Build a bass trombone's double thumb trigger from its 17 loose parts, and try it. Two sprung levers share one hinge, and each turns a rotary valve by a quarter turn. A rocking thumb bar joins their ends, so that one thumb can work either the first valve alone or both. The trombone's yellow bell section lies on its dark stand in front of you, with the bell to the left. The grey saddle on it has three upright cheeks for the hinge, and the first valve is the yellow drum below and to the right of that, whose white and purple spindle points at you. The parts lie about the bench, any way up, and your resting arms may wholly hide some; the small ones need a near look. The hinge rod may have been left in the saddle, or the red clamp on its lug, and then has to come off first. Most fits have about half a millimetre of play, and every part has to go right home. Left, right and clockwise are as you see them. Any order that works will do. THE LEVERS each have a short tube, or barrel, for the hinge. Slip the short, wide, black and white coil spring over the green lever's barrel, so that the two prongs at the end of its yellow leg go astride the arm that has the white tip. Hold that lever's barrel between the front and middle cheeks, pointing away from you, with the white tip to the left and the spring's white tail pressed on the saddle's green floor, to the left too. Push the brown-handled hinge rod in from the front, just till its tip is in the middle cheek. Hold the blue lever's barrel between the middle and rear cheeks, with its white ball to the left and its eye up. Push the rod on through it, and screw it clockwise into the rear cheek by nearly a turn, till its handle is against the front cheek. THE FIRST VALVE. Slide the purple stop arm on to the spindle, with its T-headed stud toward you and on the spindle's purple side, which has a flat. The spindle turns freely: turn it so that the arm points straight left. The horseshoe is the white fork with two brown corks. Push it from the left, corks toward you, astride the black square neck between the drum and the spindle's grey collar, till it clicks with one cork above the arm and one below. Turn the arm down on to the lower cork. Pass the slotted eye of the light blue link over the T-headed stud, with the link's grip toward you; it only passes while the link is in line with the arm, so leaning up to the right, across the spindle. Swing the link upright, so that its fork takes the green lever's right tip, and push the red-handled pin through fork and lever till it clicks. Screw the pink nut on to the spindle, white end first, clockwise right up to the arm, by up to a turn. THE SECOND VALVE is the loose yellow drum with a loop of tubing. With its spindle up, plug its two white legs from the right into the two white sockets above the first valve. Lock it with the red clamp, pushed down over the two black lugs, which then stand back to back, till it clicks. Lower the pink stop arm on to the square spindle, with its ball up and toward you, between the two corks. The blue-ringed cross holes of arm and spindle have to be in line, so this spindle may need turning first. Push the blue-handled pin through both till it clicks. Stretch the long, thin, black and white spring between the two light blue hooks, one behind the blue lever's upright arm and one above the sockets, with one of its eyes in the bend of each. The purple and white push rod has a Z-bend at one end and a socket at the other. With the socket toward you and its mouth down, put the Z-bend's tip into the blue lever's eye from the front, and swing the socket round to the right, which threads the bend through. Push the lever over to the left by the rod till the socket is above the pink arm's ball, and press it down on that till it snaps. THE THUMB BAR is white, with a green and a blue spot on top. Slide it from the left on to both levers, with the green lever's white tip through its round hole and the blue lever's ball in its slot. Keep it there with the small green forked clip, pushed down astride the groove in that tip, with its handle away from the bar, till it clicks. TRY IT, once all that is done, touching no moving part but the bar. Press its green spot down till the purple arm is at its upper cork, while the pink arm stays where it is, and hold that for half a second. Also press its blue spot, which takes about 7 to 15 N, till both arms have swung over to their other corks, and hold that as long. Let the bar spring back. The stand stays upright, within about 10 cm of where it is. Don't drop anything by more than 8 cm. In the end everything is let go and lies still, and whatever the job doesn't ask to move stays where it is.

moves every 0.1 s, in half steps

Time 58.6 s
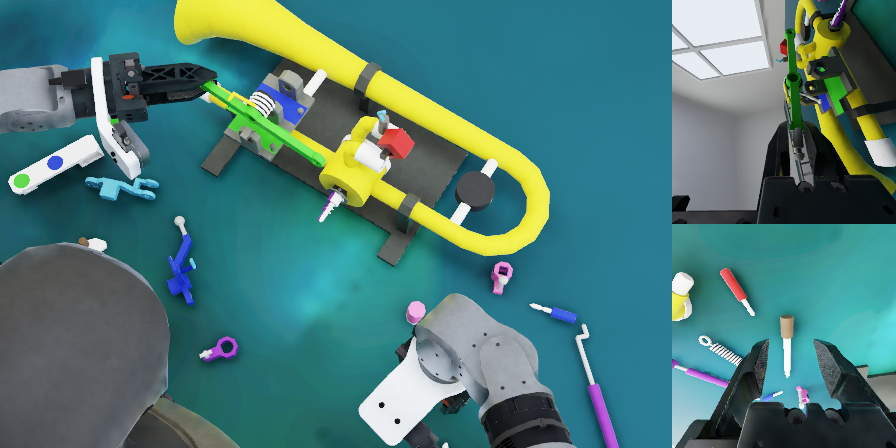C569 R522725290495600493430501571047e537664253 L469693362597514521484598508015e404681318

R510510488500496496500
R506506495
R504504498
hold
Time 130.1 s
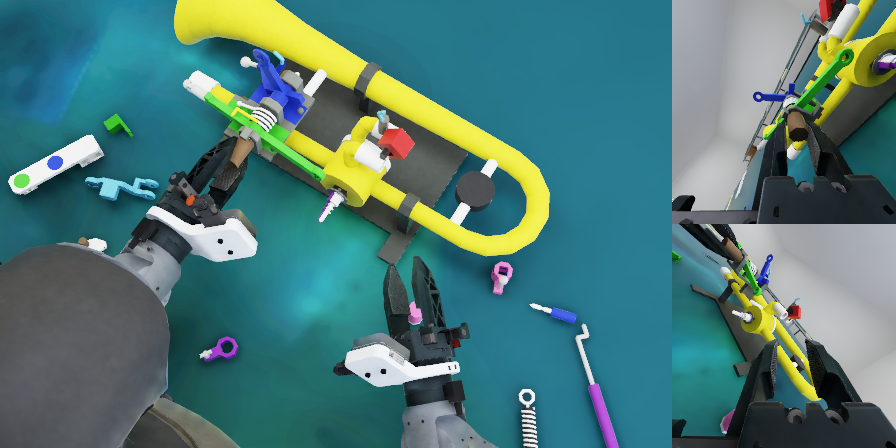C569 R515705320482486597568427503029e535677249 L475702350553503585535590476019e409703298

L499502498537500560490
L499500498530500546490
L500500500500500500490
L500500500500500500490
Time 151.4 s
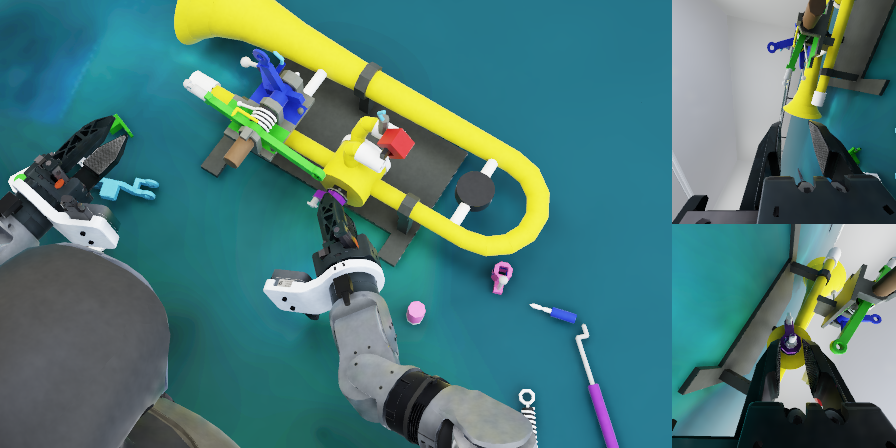C569 R497719341480532593462410522022e530680270 L444702354563500578516598487029e384674296

R512492510502504499490
R512490510
R509490509
R509490509
R509490509
R509490509
R509490509
R509490509
R511490508
R512490510
R508492507511506513490
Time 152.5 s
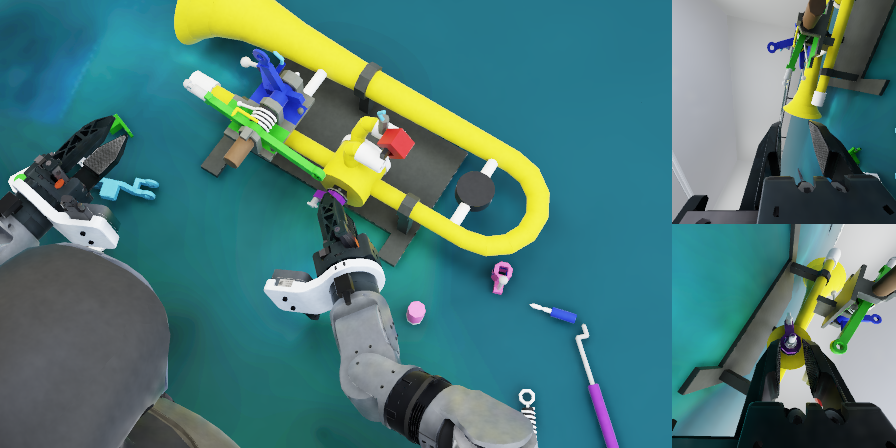C569 R497719341480531593462410522022e530681269 L444702354563500578516598487029e384674296

R505494506519506524490
R502494504523504533490
R502498504521502534490
R502496504522502536490
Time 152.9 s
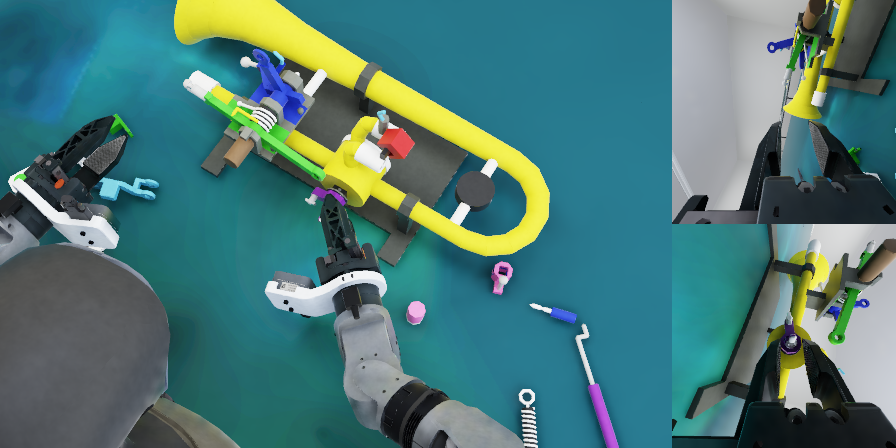C569 R497719341477515596480403510022e529685267 L444702354563500578516598487029e384674296

R502496504522502536490
R502496504521502537490
R504496504521500537490
R504496504513500525490
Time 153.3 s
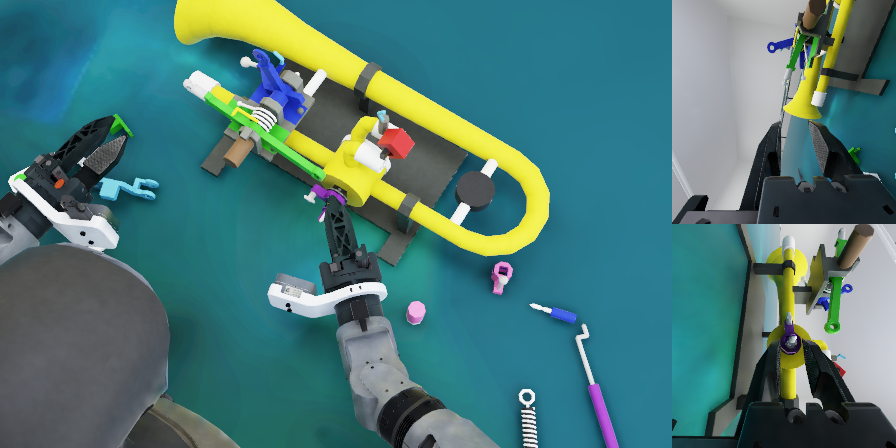C569 R497719341476499597498400499022e526690266 L444702354563500578516598487029e384674296

R504498504506502513490
R502498504
R502498504
R502498504
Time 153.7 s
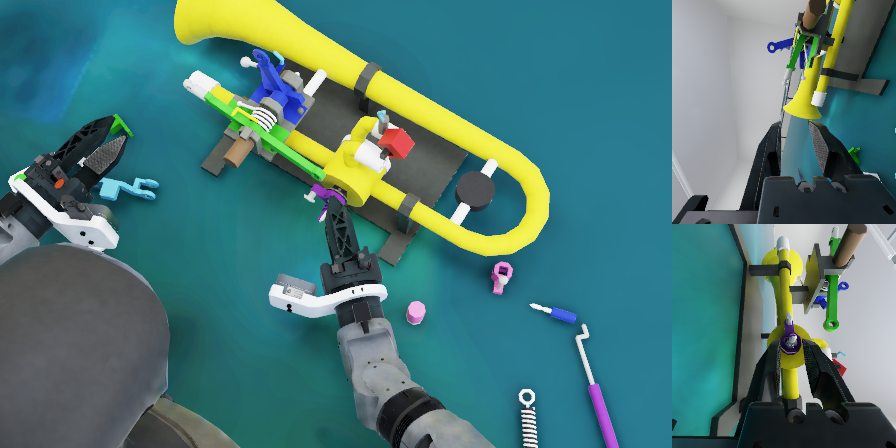C569 R497719341476495597502400496022e525691266 L444702354563500578516598487029e384674296

R502498504
R502498504
R502498504
R501498502499500503490
R498500501500500500490
R498500501500500500516
R500500500500500500516
R498500501500500500511
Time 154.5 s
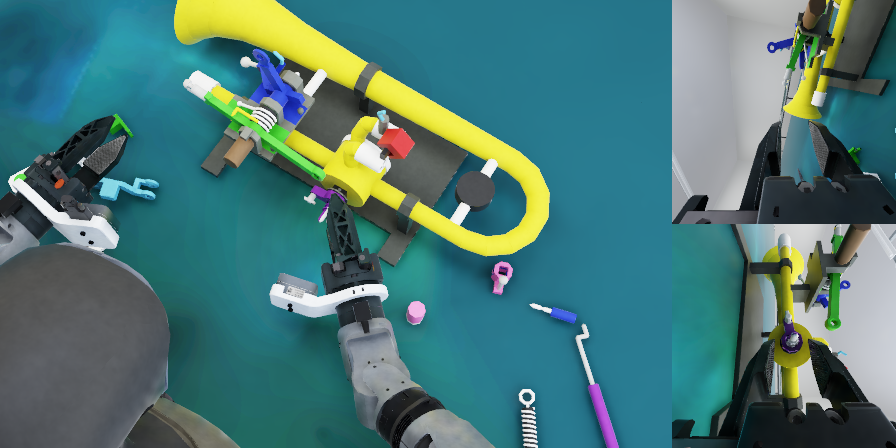C569 R498719341477496597502400496035e525691266 L444702354563500578516598487029e384674296

hold
hold
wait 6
R504498485 L488496526489490505515
R507500470 L477494552477480512515
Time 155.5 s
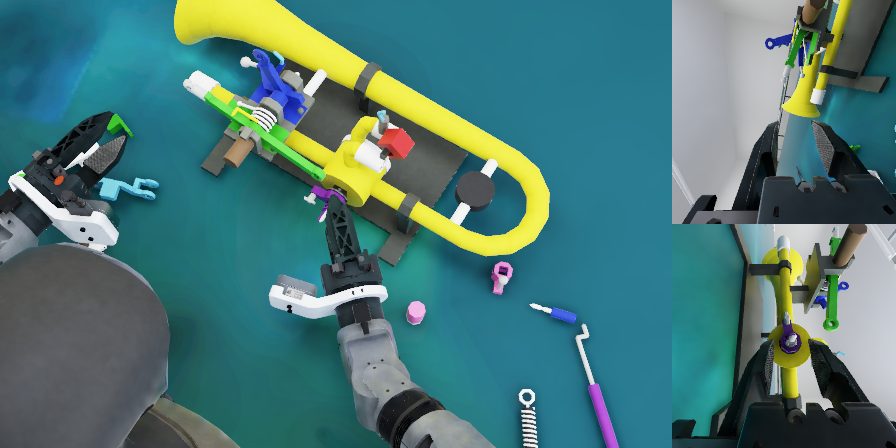C569 R498719340476496597502400496035e525690265 L443702357561505579514598483040e384673296

R511502459501500502500 L470488569470474515508
R508502458 L469488572468472516500
R504500471 L464496558464474513500
R500500487 L462504544463474512500
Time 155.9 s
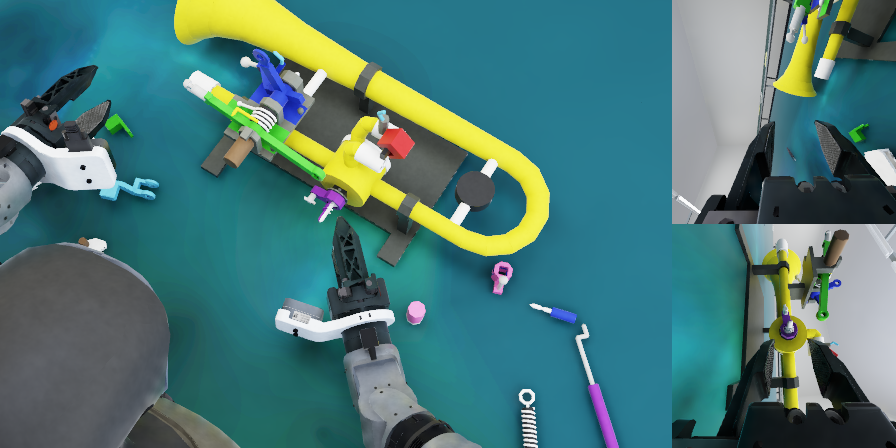C569 R499719335477495597503400495035e527689261 L437701368547527584509593465044e385668300

R500502496 L459510530462476510500
R500504496 L462510523462476510500
R500504496 L462514513462478508500
R500504496 L462518504462478508500
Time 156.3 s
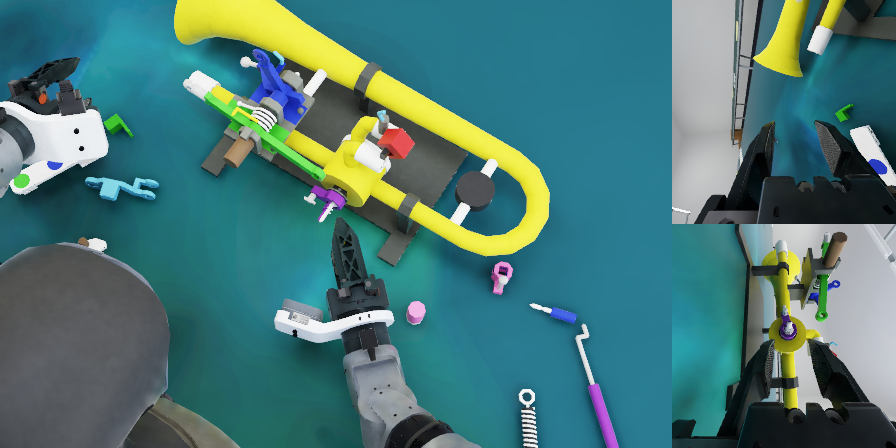C569 R499719334477495597503400495035e527690261 L431705370534550580509583444044e385664302

R501504497 L463522489461480506500
L464522482460482505500
L470524471459484503500
L471524465461484502500e499488498
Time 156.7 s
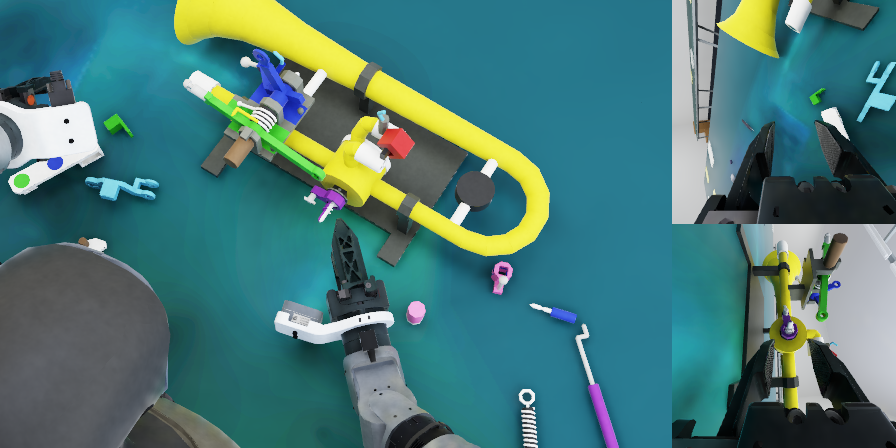C569 R499719334476495597503400495035e527690261 L426710365525570566513566426044e386660303

L473526455460484500500e499484494
L480524447459486498500
L486522440458488496500
L488522437460490496500
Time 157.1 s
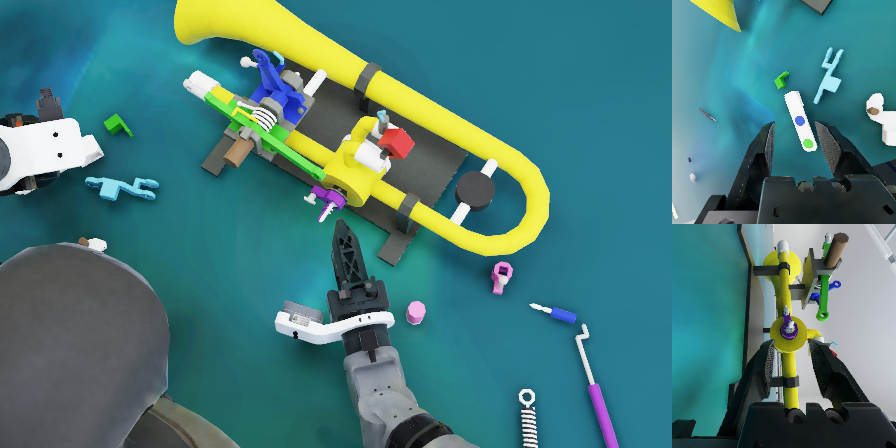C569 R499719334476495597502400495035e527690261 L421717353520587546520542412044e385657301

L491520433463492494500
L495514437468492494500
L500502460479494495500
L499506458482496496500
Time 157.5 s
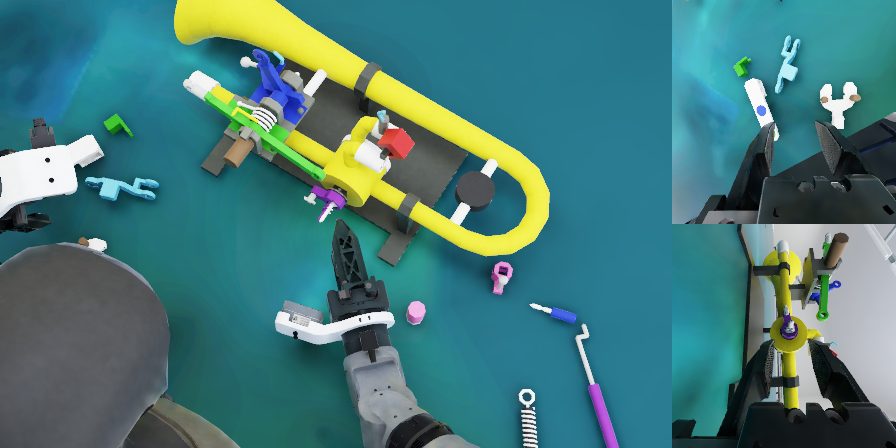C569 R499719334476495597503400495035e527690261 L420721342521594528525523406044e384658298

L495512451479496495500
L495514453480496496500
L495506471487498500500
L496508473488498499500
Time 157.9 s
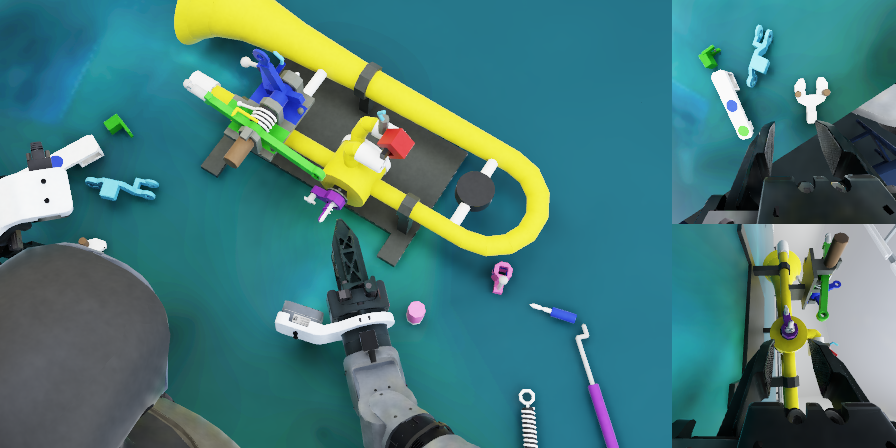C569 R499719334476495597503400495035e527690261 L420724333523596517526511404044e382660296

L494508474488498499500
L496508478490498498500
L496504487493498499500
L495504489
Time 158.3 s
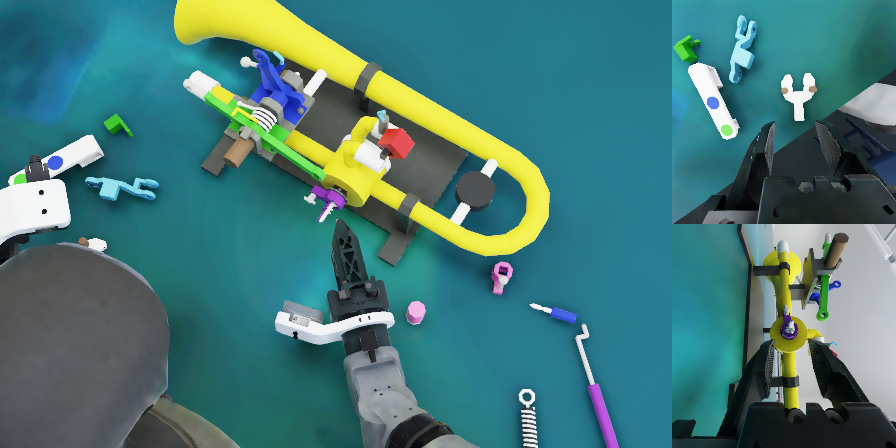C569 R499719334476495597503400495035e527690261 L420725329524596511527504404044e382661294

L495504489496498500500
L495504489496498500500
L496504491496498500500
L496506491496498500500
